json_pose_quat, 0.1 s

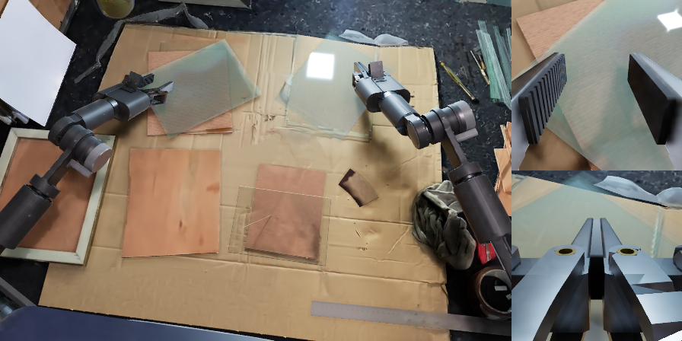R 790 -186 61, 81 25 -53, 30 -95 0, 0. L 706 280 27, 78 -25 -57, -30 -95 0, 45. Camera 49 -49 975, 43 6 -90, 14 -99 0
{"right": {"position": [0.790, -0.186, 0.061], "rotation": [0.073, -0.864, -0.132, -0.480], "gripper": 0.000}, "left": {"position": [0.706, 0.280, 0.027], "rotation": [0.072, 0.875, -0.136, 0.460], "gripper": 0.045}}

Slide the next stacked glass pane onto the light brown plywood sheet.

{"right": {"position": [0.790, -0.187, 0.061]}, "left": {"position": [0.701, 0.286, 0.025], "rotation": [0.070, 0.877, -0.136, 0.455], "gripper": 0.046}}
